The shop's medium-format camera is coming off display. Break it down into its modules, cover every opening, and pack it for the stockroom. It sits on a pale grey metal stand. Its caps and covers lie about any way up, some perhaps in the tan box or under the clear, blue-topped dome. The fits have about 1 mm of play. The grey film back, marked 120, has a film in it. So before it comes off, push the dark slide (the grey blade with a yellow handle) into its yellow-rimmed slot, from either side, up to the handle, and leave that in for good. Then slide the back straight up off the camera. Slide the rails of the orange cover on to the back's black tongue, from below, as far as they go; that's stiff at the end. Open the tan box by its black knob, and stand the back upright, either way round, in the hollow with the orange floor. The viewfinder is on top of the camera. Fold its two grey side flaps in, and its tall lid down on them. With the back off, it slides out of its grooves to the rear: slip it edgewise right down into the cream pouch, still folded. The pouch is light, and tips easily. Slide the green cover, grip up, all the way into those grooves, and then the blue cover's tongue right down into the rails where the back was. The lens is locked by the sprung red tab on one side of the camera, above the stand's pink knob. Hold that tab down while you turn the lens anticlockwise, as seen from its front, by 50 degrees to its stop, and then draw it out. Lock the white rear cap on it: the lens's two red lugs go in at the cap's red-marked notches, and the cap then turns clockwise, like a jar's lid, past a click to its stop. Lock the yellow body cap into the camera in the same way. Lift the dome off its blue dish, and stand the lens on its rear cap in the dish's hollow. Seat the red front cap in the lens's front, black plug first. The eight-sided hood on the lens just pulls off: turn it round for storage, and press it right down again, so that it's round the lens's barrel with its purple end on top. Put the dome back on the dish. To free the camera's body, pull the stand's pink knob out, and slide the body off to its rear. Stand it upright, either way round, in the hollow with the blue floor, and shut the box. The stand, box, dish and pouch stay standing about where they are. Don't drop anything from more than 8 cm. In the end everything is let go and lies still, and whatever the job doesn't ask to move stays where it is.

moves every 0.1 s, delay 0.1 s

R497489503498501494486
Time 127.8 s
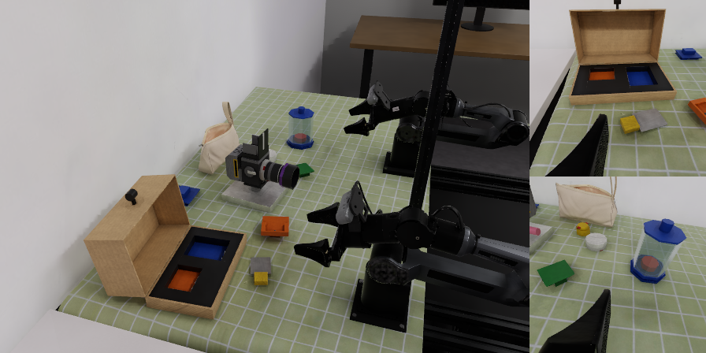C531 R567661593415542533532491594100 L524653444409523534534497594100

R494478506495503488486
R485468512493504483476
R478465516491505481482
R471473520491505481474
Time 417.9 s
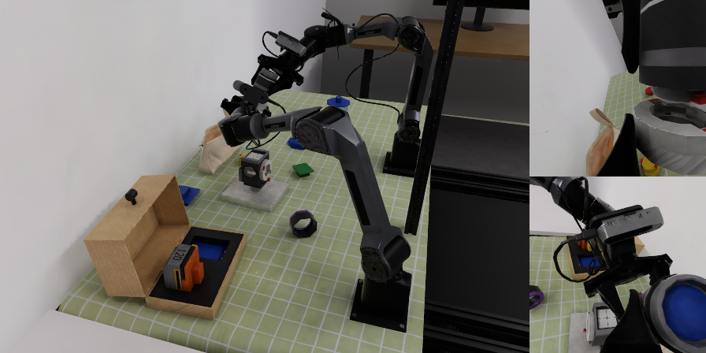C531 R495616547435537434425478562051 L499629546527506596589538473058

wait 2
L501498501
L502495501
L503494501
L504492502
L503492502
L503492501
L502492501
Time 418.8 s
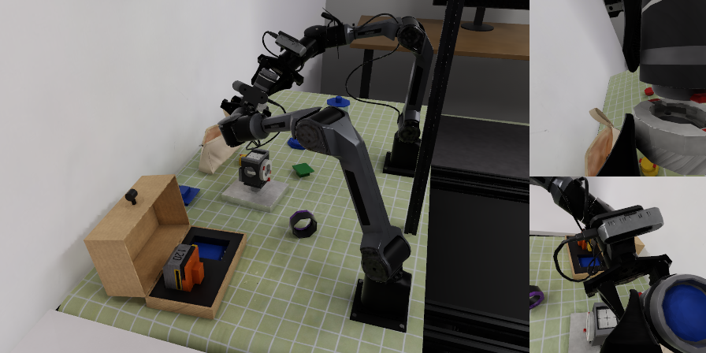C531 R495616547435537434425478562051 L499629546527506596589537473058

L502493501
L502493501
L502493501
L502493501
L502494501
L502493501
L501495501
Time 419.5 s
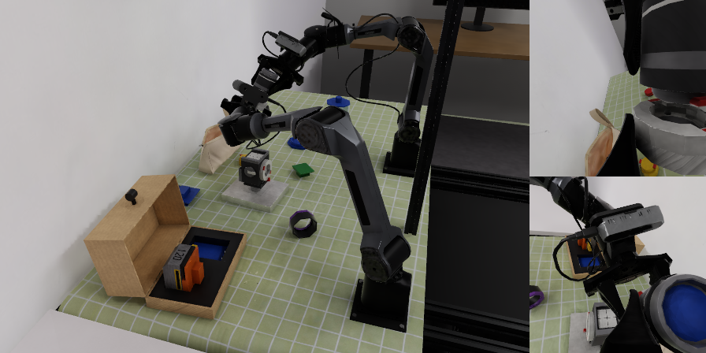C531 R495616547435537434425478562051 L499628546527505596589537473058

L501496501
L501496501
L501496501
L501496501
L501496501
L501496501
L501496501
L501497501
L501499501
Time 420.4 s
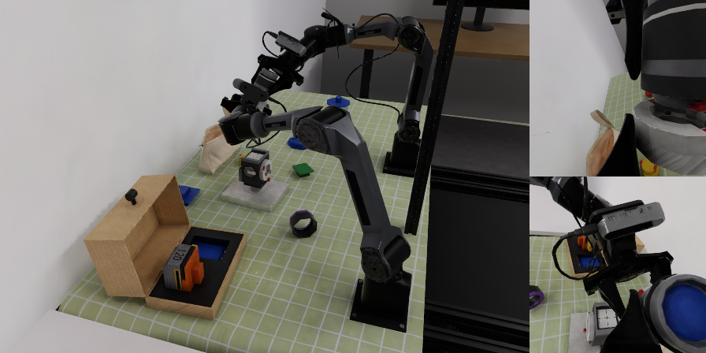C531 R495616547435537434425478562051 L499627546527505596589537473058

hold
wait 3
L501499501
L502498501
L503497502
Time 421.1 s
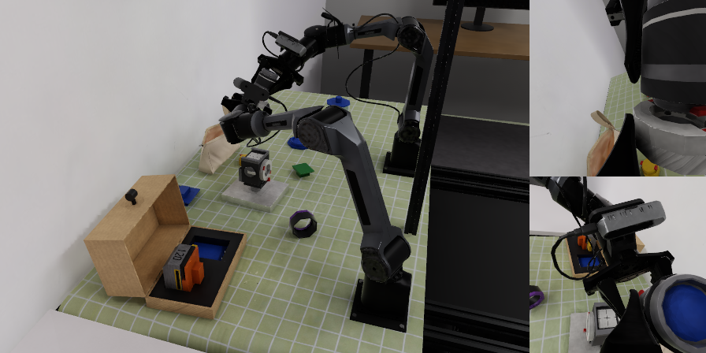C531 R495616547435537434425478562051 L500627546526506596589537473058

L503496501
L503495501
L502495501
L502495501
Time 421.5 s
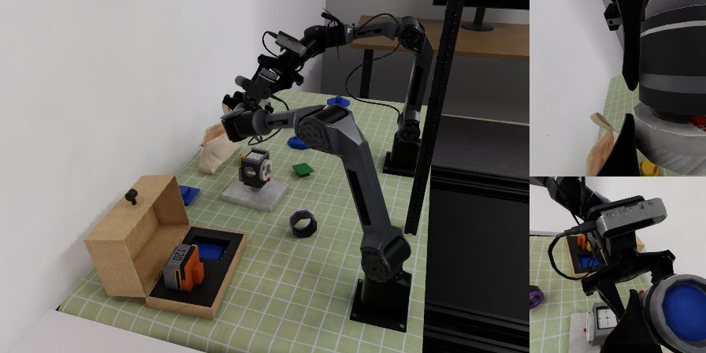C531 R495616547435537434425478562051 L501626547526506596589538473058

L503493501
L504492502
L504492502
L505491502
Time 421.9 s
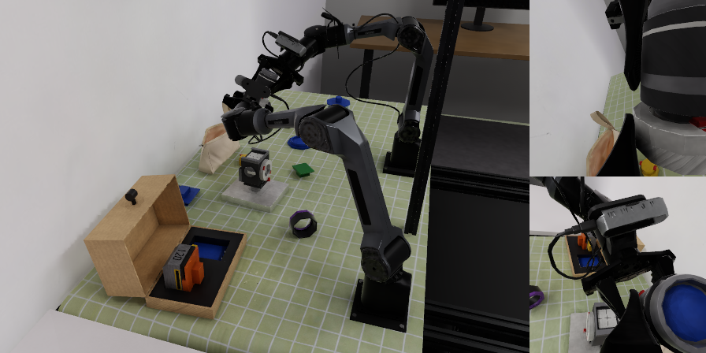C531 R495616547435537434425478562051 L500626547526507596589537474058

L506489502
L507487502
L508486503
L508486503
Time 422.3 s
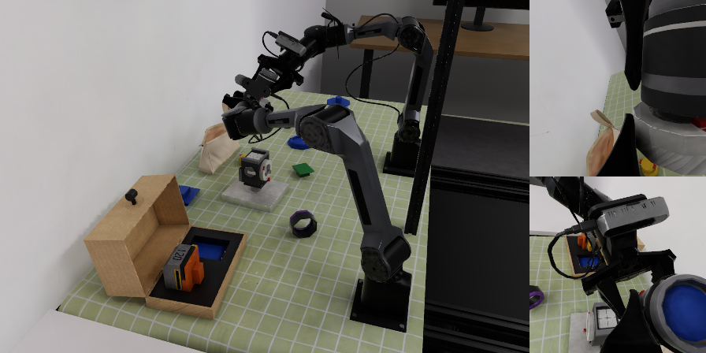C531 R495616547435537434425478562051 L500626547525508596589537474058

L507486503503501500490
L508486502503501500490
L508486502503502500490
L500500500500500500490
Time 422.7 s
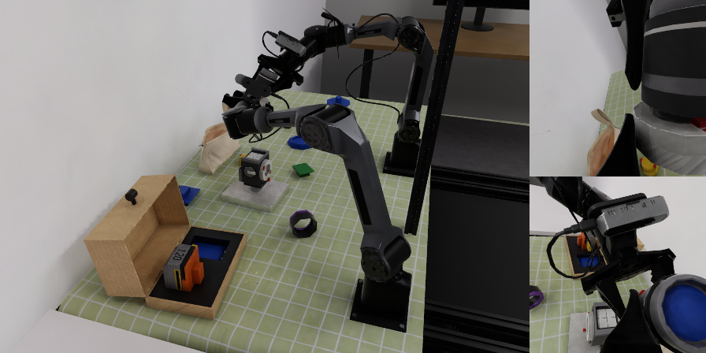C531 R495616547434537434425478562051 L500626547524509597589537474058

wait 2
L501498500
L500501499
L499504499502501501490
L499505498503501501490
L498507497504501500490
L498509497504501499490
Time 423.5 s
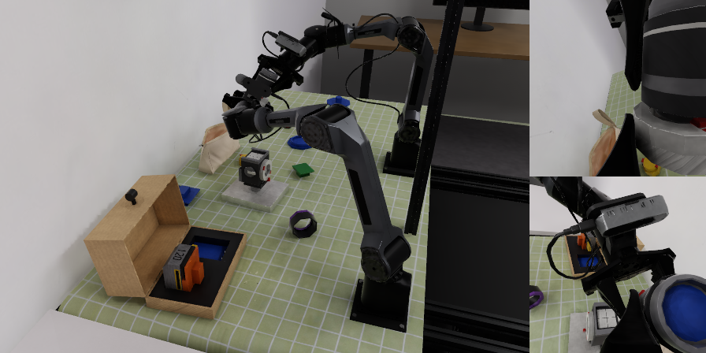C531 R495616547435537434425478562051 L500626547524508597589539475058

L498510497503501499490
L498509498
L497507498
L497506498
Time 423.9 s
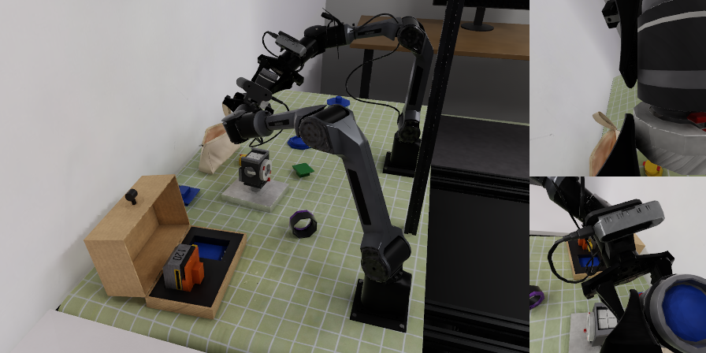C531 R495616547435537434425478562051 L500627547525506597588540475058

L497506498
L497506498
L497506498
L498505498
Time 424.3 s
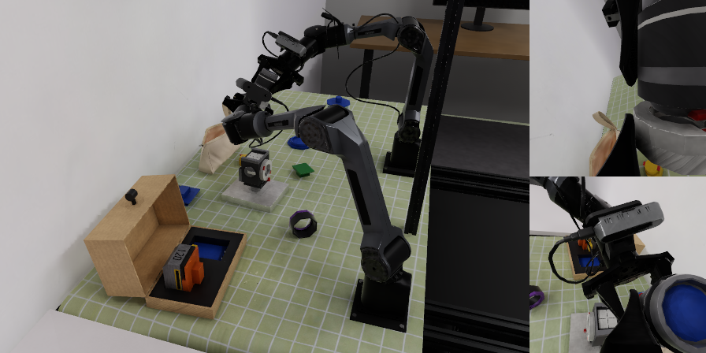C531 R495616547435537434425478562051 L500628547525505597588540475058

L499503498
hold
hold
hold
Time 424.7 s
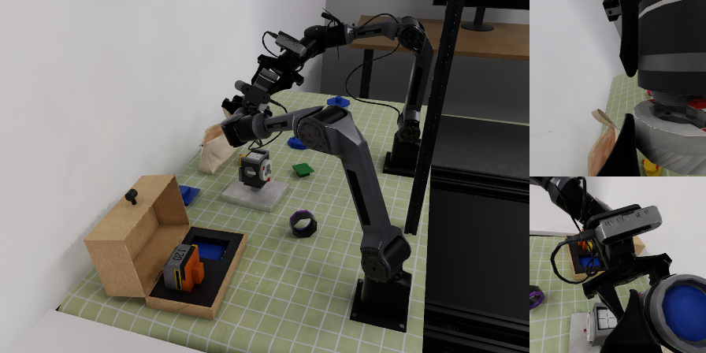C531 R495616547435537434425478562051 L500629546525505597589539475058

L501498500
L501496500
L502494500
L502492500
L502493500
L502493500
L502493501
L502493501
